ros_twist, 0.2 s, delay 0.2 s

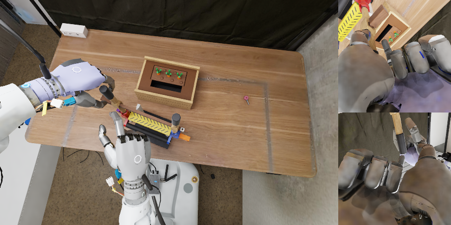R 425 128 417, 74 60 -31, -66 58 -48, 36, tips -65 -137 231, -61 -183 232, -30 -142 132, -10 -145 128, 10 -152 121. L 514 166 368, -1 -1 -100, 96 -27 -1, 28, tips -56 153 215, -54 191 217, -24 158 120, -4 160 116, 15 166 107. Camera 337 -46 882, 26 2 -96, 8 -100 0

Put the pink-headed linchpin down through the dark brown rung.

right_twist: {linear: {x: 0.052, y: -0.208, z: 0.170}, angular: {x: 0.04, y: -0.37, z: -0.13}}
right_gripper: {position: 0.039}
right_thumb: {thumb_x: 0.000, thumb_y: 0.000, thumb_z: 0.000}
right_index: {index_x: 0.000, index_y: 0.000, index_z: 0.000}
right_middle: {middle_x: 0.000, middle_y: 0.000, middle_z: 0.000}
right_ring: {ring_x: 0.000, ring_y: 0.000, ring_z: 0.000}
right_little: {little_x: 0.000, little_y: 0.000, little_z: 0.000}
left_twist: {linear: {x: 0.002, y: -0.001, z: 0.002}, angular: {x: 0.00, y: 0.00, z: 0.00}}
left_gripper: {position: 0.030}
left_thumb: {thumb_x: 0.000, thumb_y: 0.000, thumb_z: 0.000}
left_index: {index_x: 0.000, index_y: 0.000, index_z: 0.000}
left_middle: {middle_x: 0.000, middle_y: 0.000, middle_z: 0.000}
left_ring: {ring_x: 0.000, ring_y: 0.000, ring_z: 0.000}
left_little: {little_x: 0.000, little_y: 0.000, little_z: 0.000}
